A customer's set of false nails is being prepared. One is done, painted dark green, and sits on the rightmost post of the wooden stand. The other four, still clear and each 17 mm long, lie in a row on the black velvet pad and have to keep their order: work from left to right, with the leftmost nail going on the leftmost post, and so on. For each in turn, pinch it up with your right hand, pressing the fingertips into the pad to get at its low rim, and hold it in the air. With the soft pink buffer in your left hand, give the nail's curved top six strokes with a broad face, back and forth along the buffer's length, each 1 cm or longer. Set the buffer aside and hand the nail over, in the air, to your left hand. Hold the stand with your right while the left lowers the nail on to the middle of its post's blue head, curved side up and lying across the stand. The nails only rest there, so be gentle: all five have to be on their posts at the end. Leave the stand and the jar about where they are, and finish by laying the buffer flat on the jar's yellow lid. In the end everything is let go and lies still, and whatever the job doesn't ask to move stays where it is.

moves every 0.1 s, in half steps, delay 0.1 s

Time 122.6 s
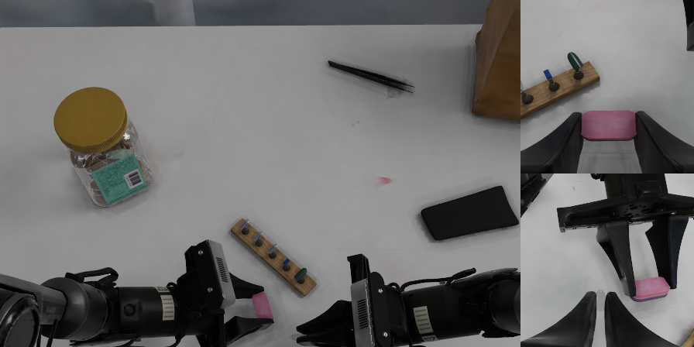C562 R499707306411545498498499600006 L488720319575562521527500404036

L492536506496494508500
L494522504498498506500
L496512502
L496506500
L496506500
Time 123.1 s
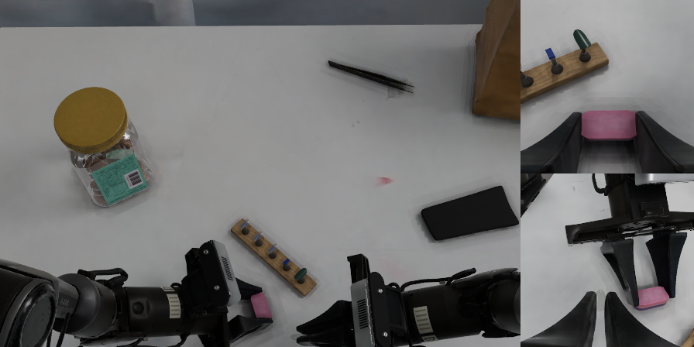C562 R499707306411545498498499600006 L487724320572565522530499405036

L496506498
L496506498
L498504498
hold
hold
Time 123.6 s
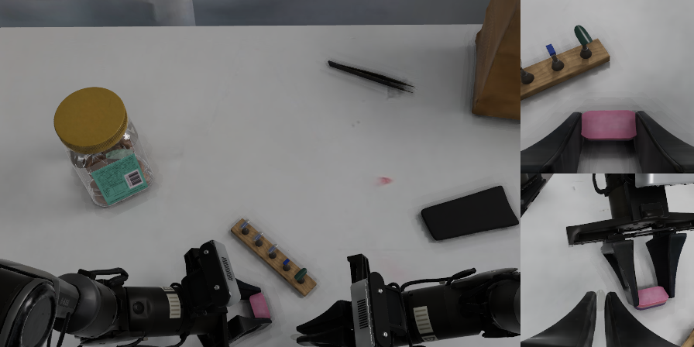C562 R499707306411545498498499600006 L487725320572566522530499405036

hold
L500500500500500500518
L500500500500500500518
L500500500500500500509
hold
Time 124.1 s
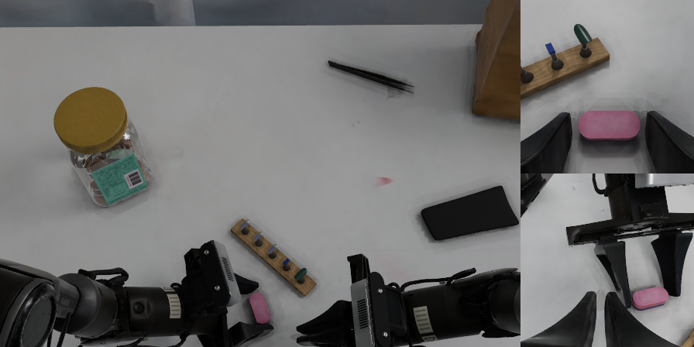C562 R499707306411545498498499600006 L487725320571567522530499405053

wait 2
L502482496
L502464492
L505448480506510492500
L506440466509518483500
L509446451509524481500
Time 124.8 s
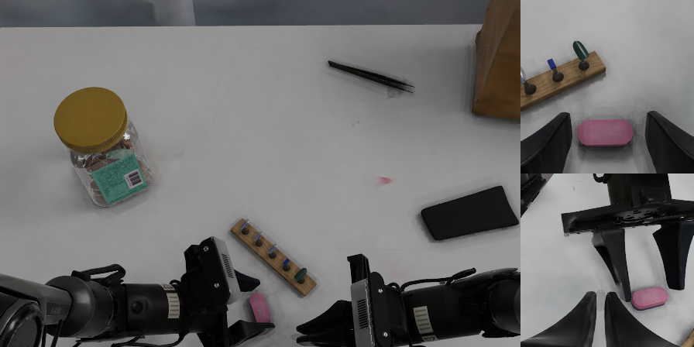C562 R499707306411545498498499600006 L488720319573565520528499404054

L513450443505526482500
L519458445503528484500
L523464449503528484500
L528472458501524486500
L532476468501520488500
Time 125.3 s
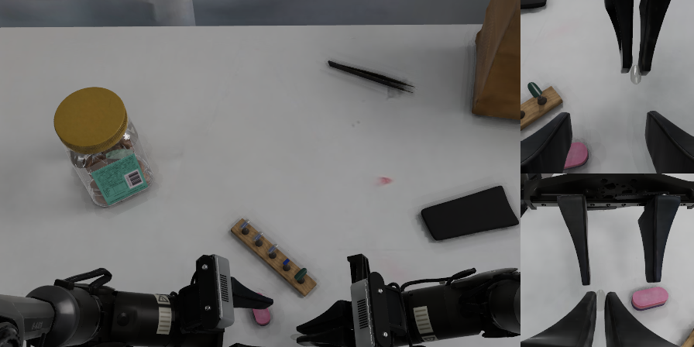C562 R499707306411545498498499600006 L491712310581558509511501401054

L533482480502514492500
L532486492502506494500
L522490497
L512494499
L504494504
